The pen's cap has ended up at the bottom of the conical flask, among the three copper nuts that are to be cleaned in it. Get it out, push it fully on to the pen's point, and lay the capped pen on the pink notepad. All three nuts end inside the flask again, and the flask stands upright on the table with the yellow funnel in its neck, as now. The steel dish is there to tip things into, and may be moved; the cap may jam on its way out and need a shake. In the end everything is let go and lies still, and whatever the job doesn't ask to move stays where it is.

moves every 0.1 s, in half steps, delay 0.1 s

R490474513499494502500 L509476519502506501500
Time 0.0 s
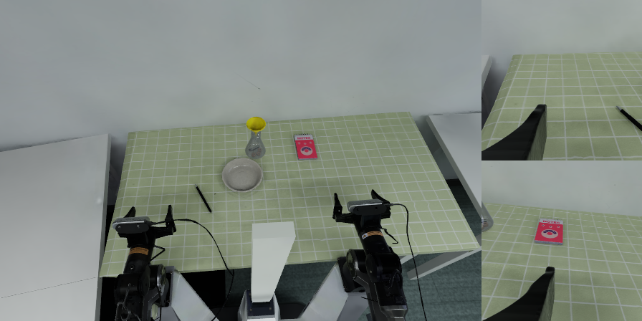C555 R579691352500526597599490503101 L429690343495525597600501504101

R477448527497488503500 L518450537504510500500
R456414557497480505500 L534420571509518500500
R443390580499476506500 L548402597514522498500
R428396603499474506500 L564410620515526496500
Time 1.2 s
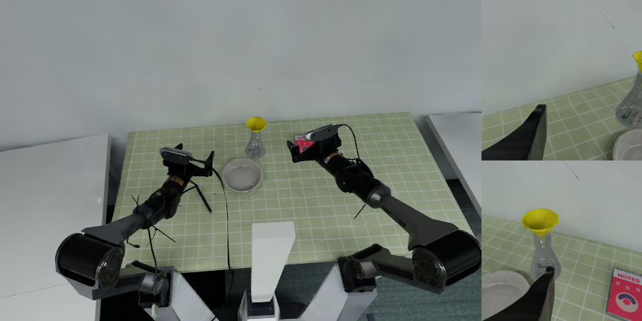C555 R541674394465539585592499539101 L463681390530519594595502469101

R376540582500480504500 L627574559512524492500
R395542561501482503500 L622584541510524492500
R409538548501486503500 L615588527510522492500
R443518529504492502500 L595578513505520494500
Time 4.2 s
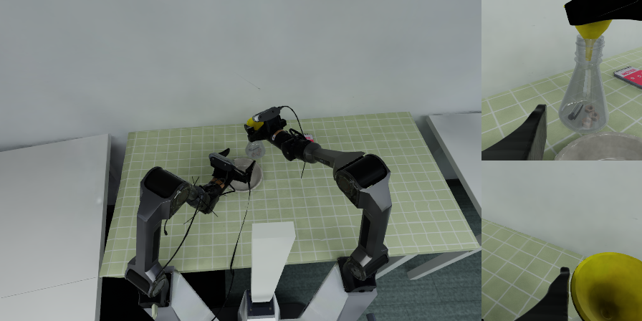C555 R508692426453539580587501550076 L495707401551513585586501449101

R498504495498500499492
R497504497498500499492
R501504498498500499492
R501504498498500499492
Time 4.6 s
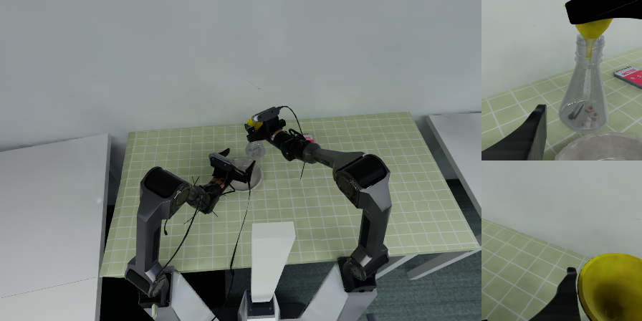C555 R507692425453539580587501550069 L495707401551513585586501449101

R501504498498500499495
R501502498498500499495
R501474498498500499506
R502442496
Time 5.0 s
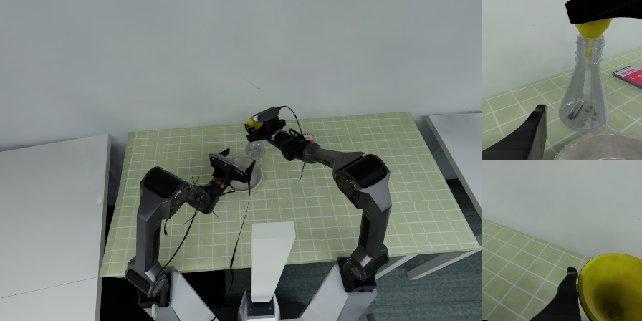C555 R507692425453539579586501550068 L495707401551513585586501449101

R513410491
R521384488506500501500
R556414455506504501500
R591456427504506500500
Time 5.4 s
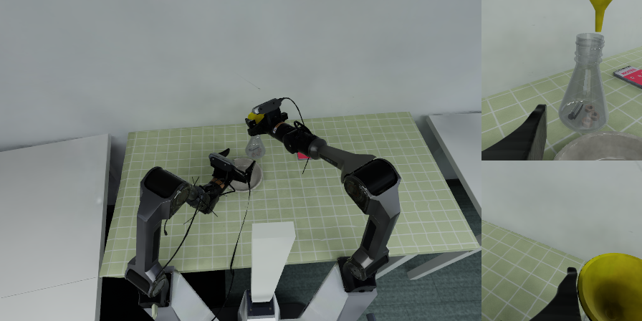C555 R509680423453541579586501551068 L495707401551513585586501449101

R615518423491512491500
R621558433481516484500
R614588449464520477500
R610608458452524471500
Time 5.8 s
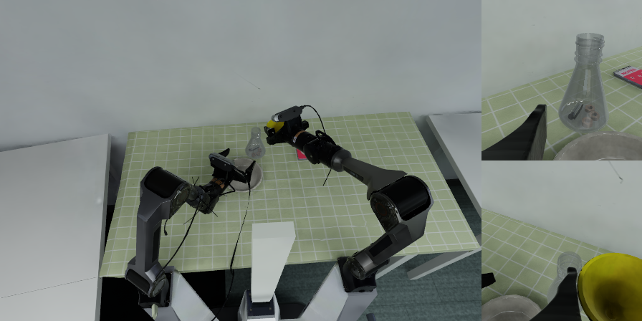C555 R528684410463551577590499544068 L495707401551513585586501449101

R599620447443524467500
R594622431438522467500
R576614412434514472500 L515508525503500499495
R561606401431508477500 L528516548503500497495
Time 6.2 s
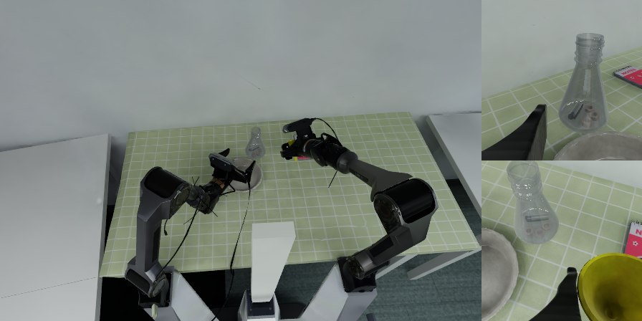C555 R543702400483579559594495534068 L495708401551514585586501449098

R539584406440502486500 L539518564506500496492
R525564417451500493500 L541516569507498494492
R515540448470500497500 L527510547503498497492
R511522472486500498500 L512506526
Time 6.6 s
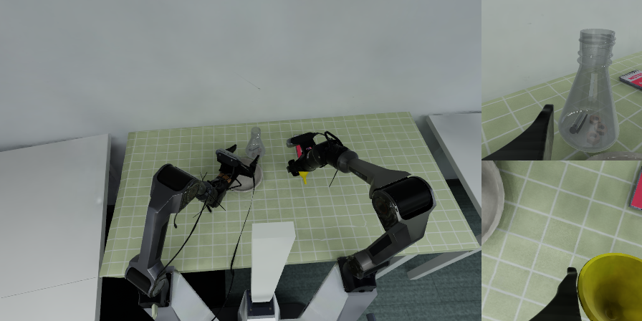C555 R547712387488593534594500534068 L501712411551509585586501449087

R508514488494500499500 L504500511
R507510494 L503498508
R507510494 L503496508
R507510494 L503496508
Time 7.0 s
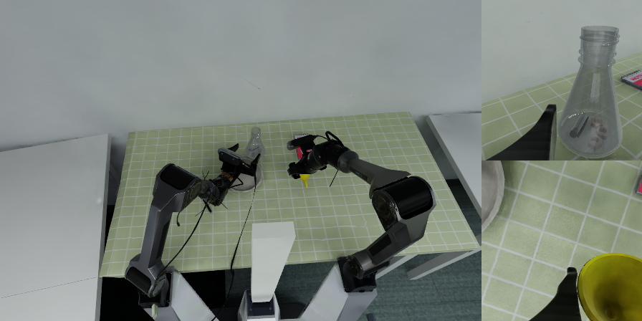C555 R547712386488594533594500535068 L501712411551510585586501448086

R504508495 L502498505
R503506497
hold
hold
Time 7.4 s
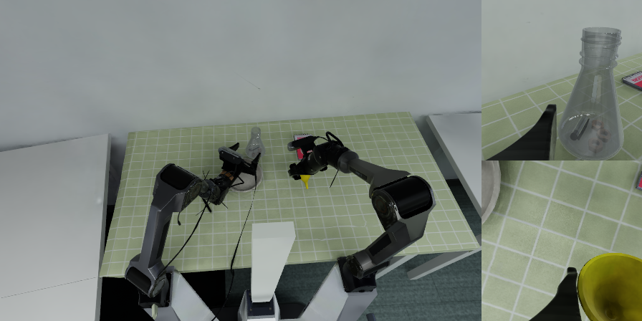C555 R548713386488594532594500534068 L502712412551510586586501449086

hold
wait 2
R499522502 L510502520
R497546501 L522502539
R497556503496500498500 L531504552500500500495
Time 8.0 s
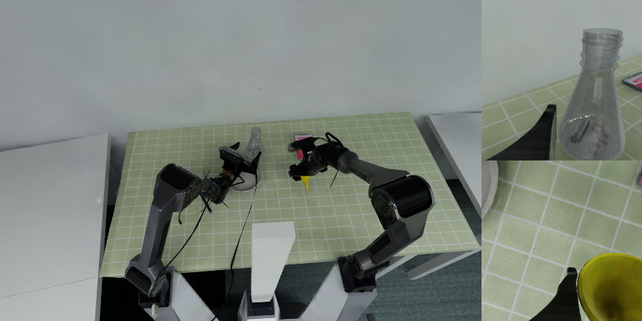C555 R548717385489595530594500534068 L503712415551509586586501449086

R495554506495500497500 L533508557500500500495
R492542512481500493500 L530508554500500500492
R491532516467500489500 L526508549499500502494
R492518518464500488500 L514506531
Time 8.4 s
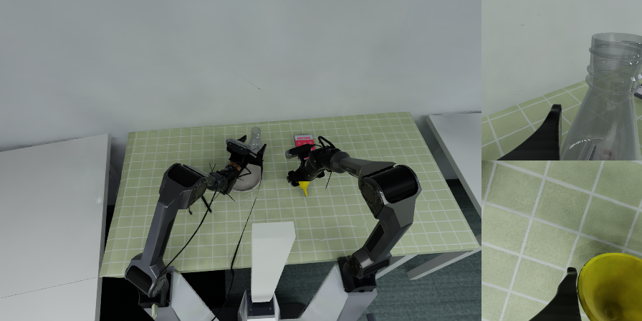C555 R548725385492597523594500534068 L509713423551509586586500449077

R495516511463500485500 L504504515
R498508504476500491500 L497502505
R499502502489500495500 L497502503
R499498502496500498523 L497500501502500501494
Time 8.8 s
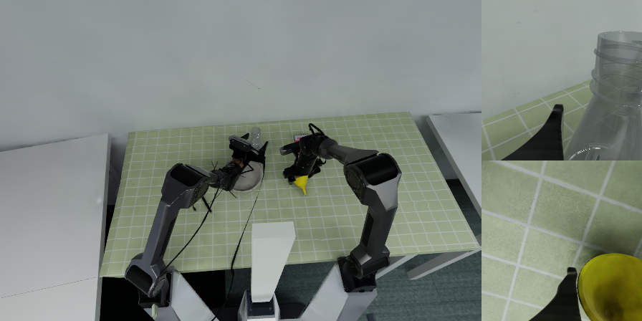C555 R547728387498600505594500535069 L510714425551510586586500449076

R499498502498500499523 L499498502502500501494
R498496504500500500513 L500498500502500501489
R497494505 L500498500501500498489
R497494505 L500498500501500498489
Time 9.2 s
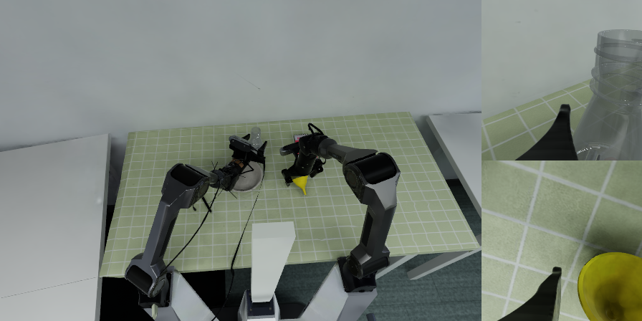C555 R547728387498600504594500535091 L510714425551510586586501449062

R498496504 L500498500501500498489
R499496502 L500496500500500500489
L500498500500500500489
L500498500500500500489
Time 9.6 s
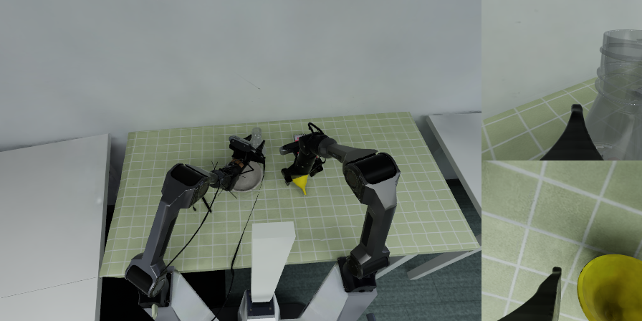C555 R547728387498600504594500535091 L510714426551510586586501449050

L500498500500500500494
L500498500500500500494
L500498500500500500494
L500498500500500500505
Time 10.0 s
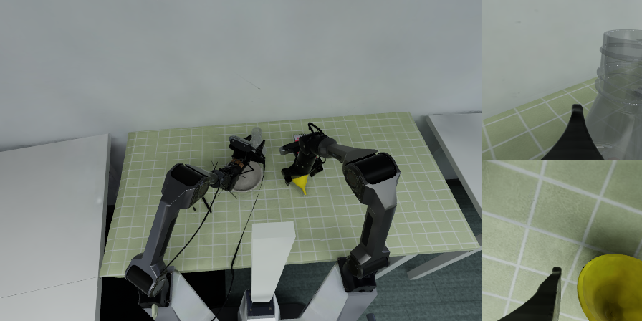C555 R547728387498600504594500535091 L510714426551510586586501449050

hold
hold
R506456507 L502468505
R512414512 L504438511
R500402515511498505495 L508404517
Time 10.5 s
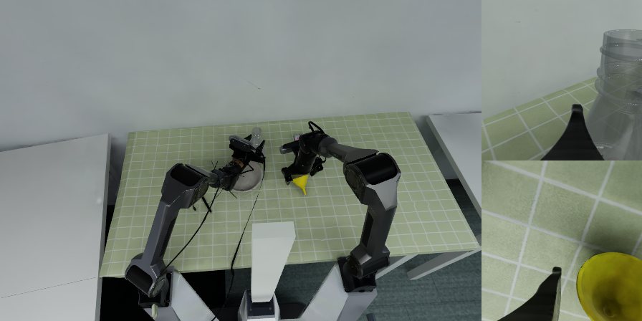C555 R548723388498600504594500534091 L510712426551512585586501449050

R485410513521494507495 L508380521
R455456512543488517489 L496386518523514513500
R431490516561482526489 L484402515542528528500
R417504508573480534489 L474438495556544541500
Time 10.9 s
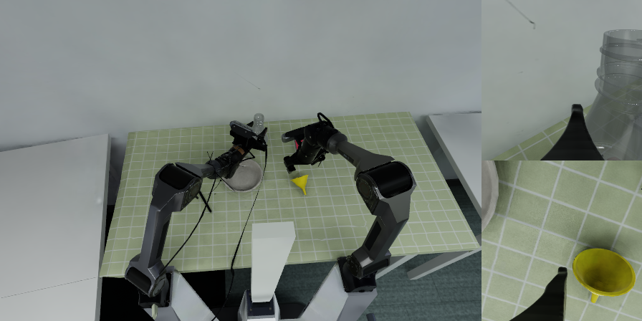C555 R543712390490597523592500538077 L511695429556507583582510444050

R414498500577478538489 L472460476560554546500
R423474484578480541489 L471488445558566547500
R433456473579480543489 L467512419550572549500
R452448467567484540489 L459536402552572555500
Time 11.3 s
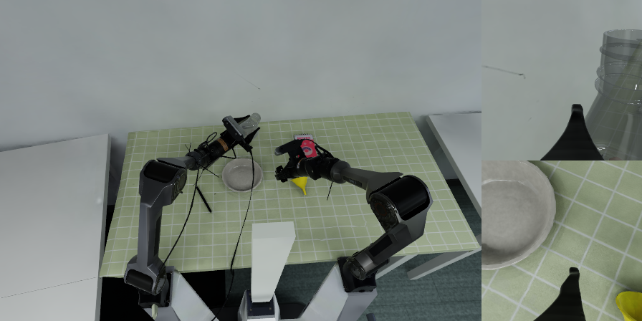C555 R532712388470579553588501548063 L506692426576502565557545431050

R465446466557486535489 L454550395556570559500
R479460479536490523489 L468534426585552559500
R487476490519494511489 L485514456609536555500
R491488496509496504489 L498498481627526550500
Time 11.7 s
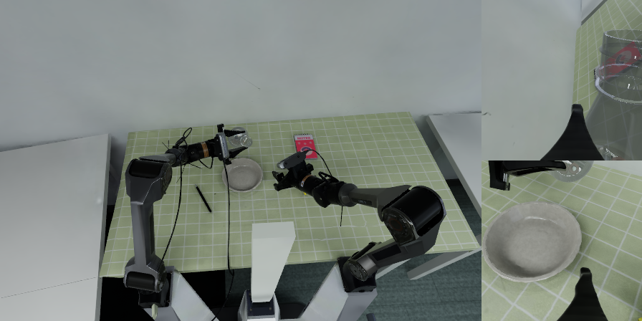C555 R527705384455556570584501554044 L498699412592513536507586449050

R495494496505498503490 L502492492632522548500
R497496497504498502494 L502490496631520545500
R497498497 L503490499629518544500
R499498497 L503488499612516539500
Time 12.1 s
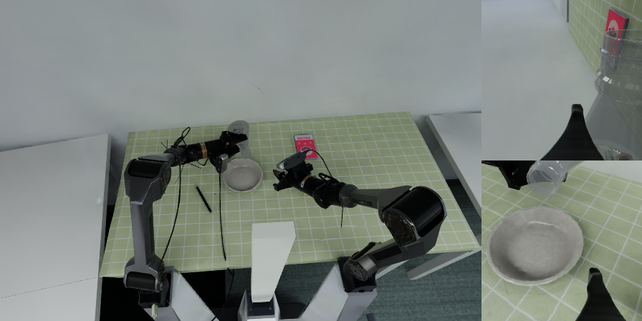C555 R527705384454555570584501554035 L499700411593514534481598511050

L502488501598514532500
L502488501567510522500
L502488501544506514500
L502490501527504508500
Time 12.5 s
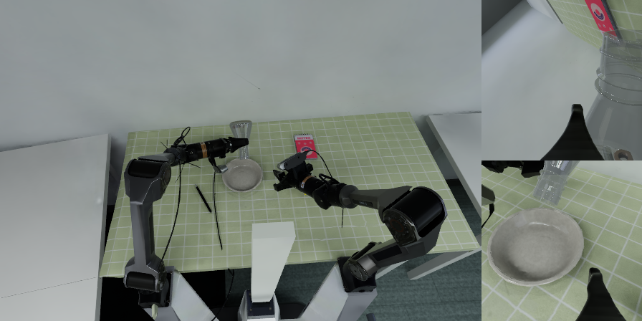C555 R527705383454554570584501555035 L499700410593514533468574559050

L502490501522502506500
L502490501520502505500
L503490499520502505500
L503490497520502505500
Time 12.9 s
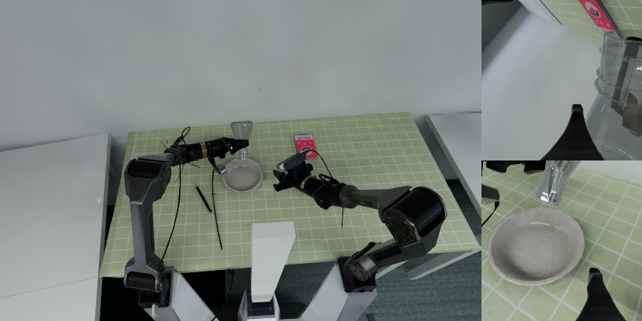C555 R527705383453554570584501555035 L499700410593514533467566567050

L505490494520502505500
L506492492520502505500
L508494488518502504500
L510496487518502504500
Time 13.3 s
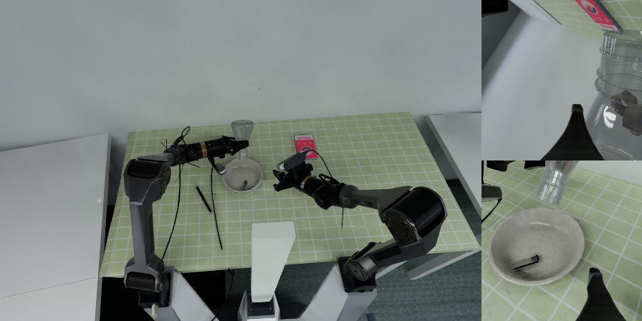C555 R527705383453554570584501555035 L499699410594514532466557575050

L510494487518500504500
L514494480529502509500
L519494473540504514500
L523496469550504516500
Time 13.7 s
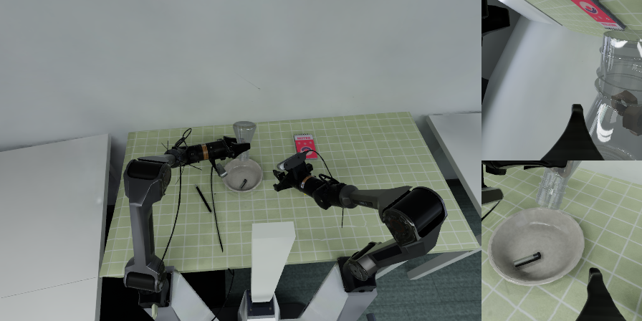C555 R527705383453554570584501555035 L501699407594514532465544583050

L523498469552506517500
L523498469553506518500
L521498470553504518500
L515498478536502512500
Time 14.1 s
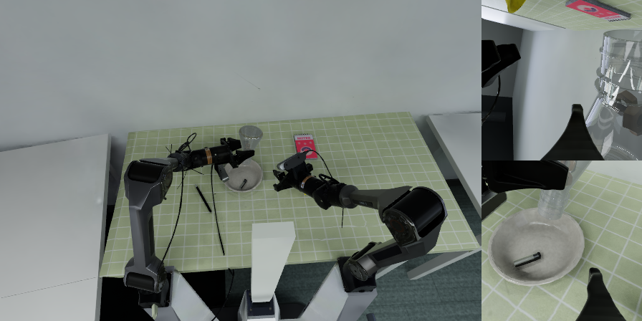C555 R527705383453554570584501555035 L505699401594514532466514593050

L508498488519500507500
L503496497
hold
hold
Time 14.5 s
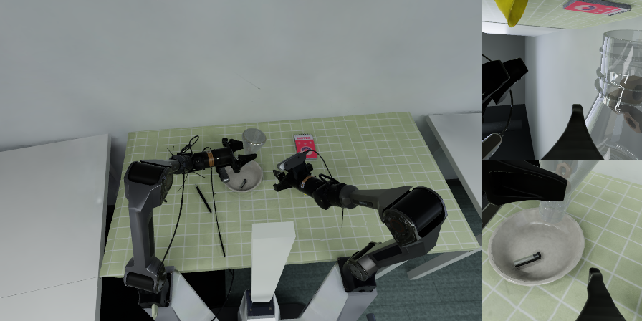C555 R527705383453554570584501555035 L505699400594515532467505594050

hold
hold
hold
hold
